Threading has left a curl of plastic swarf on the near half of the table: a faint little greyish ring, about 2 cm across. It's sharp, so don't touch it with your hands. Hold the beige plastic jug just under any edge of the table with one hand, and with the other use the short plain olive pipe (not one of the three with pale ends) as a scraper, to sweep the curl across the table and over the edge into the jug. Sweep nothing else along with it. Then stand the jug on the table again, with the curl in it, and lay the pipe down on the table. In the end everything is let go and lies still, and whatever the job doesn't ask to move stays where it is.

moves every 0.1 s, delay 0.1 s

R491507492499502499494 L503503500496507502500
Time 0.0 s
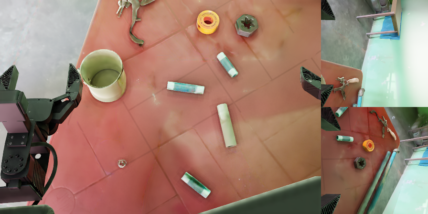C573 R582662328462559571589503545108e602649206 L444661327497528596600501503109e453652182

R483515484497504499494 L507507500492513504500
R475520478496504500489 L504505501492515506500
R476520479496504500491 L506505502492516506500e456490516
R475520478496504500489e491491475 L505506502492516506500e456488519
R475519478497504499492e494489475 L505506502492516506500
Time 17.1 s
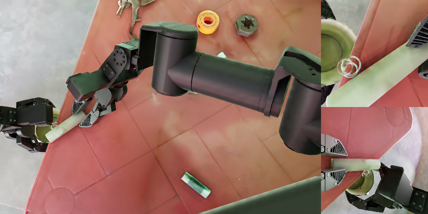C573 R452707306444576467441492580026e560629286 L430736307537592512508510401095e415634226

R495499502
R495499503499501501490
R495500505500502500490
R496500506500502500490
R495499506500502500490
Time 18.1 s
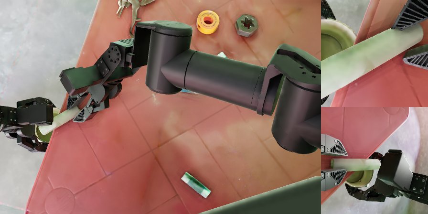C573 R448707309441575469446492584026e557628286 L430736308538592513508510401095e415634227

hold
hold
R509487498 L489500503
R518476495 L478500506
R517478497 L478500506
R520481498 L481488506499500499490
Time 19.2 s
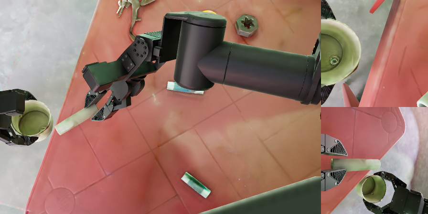C573 R463696307442575469446492584026e577626291 L420726310543590510509507401095e413630232

R520501498 L498475500499500497490
R519501498498500499490 L499475500499500497490
R523500498 L501469499498500496490
R528501499 L499462501499500495490
R520501499 L499475500499501497490
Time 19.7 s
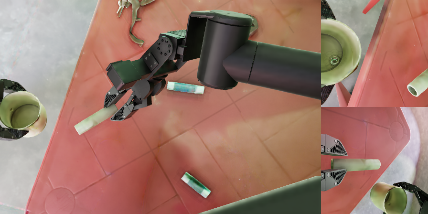C573 R474696307442575468446494584026e587625290 L420710310550586509510504401095e408626228

R519500498498500500490 L498475499499501497490
R523500497 L500468499498500495490
R529501499 L498461502499500495490
R520501498499501499490 L499474502
R521500498498500499490e516502492 L510479498499500498490
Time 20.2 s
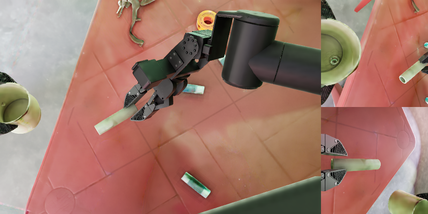C573 R485697307443575468447496584026e597624288 L420695310557582506509501400095e405622226

R526500497e520502490 L521478493498500497490
R530502500 L523478492499501497490
R529502498498501500490 L527490490
R529501498 L532499489
R530501498 L536503487
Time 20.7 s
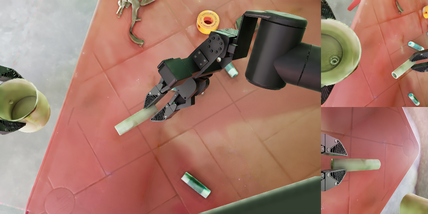C573 R497697306443575466447498584026e606623285 L431687308560580506510500401095e402620220

R528502498498500499490 L535502487
R526504498 L535502487
R525505498 L535502488
R518510499 L534503488
R510512499 L531504489
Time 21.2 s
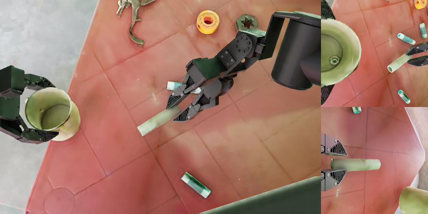C573 R510698306443574465447499585026e614621281 L448687303560580506510500401095e402621215

R504511498 L527504490
R502509497 L522503492
R501509498 L514507495
R501509499 L507511497
R500509498 L504512498
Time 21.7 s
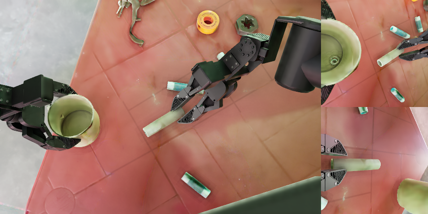C573 R512703306443574465447500585026e614622280 L459690300560580506510500400095e403623213

R499507498e497507496 L503510498
R499506498 L503508498
R499503498 L502506499
R500503499 L502506499
R500504499 L501507500
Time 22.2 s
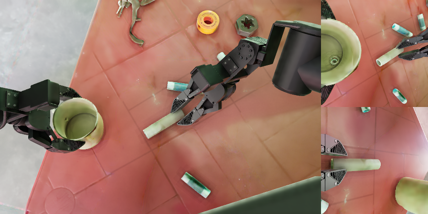C573 R512706306444575465447500585026e613624279 L460694300560580505510500400095e404625213

R500504499 L500508499
R500503498 L500506499
R499502499 L500503499
R499501499
hold
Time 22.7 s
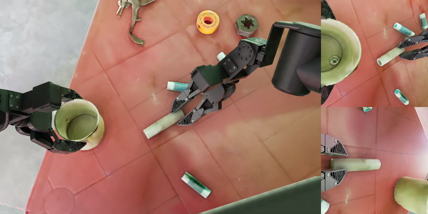C573 R512707306443574465447500585026e613625279 L460696300560580505510499400095e405626214

hold
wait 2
R500500499499500500531 L500500500500500500514
R500501499499500500531 L500501500500500500514
R505488501500500500528 L489486500500500500512
R509475504500500500513 L478471499500500500507
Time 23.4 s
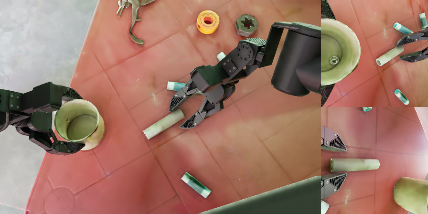C573 R512706305443574464447500585048e613624279 L460695299560580505509499400103e404625213

R512468509 L470462500
R512467511 L471462500
R512467510 L471463499
R512467510 L471463500
R507479507 L482477500
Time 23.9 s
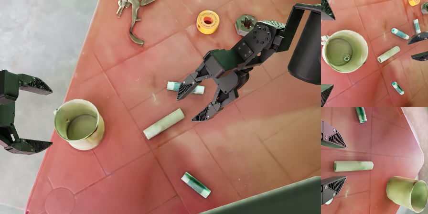C573 R517692308444574463446501584055e619619279 L447678298560580505509499400108e398616210

R503492505 L493492501
R501499501
hold
hold
hold
